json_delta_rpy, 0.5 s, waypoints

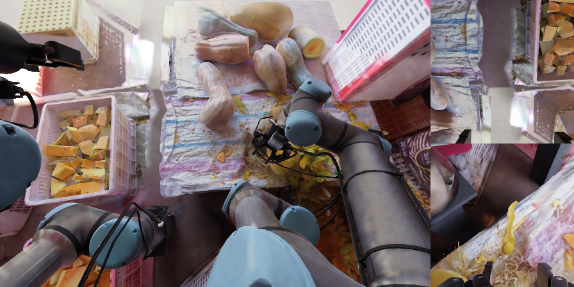R 242 -209 125, -32 28 -91, 66 75 0, 52. L 377 302 471, 49 0 -87, -1 100 0, 88. Camera 70 -1 800, 33 -5 -94, -6 -100 3

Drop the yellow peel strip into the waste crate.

{"right": {"position": {"x": -62.0, "y": 51.6, "z": -107.1}, "rotation": {"roll": 1.2, "pitch": 1.1, "yaw": 2.2}}}
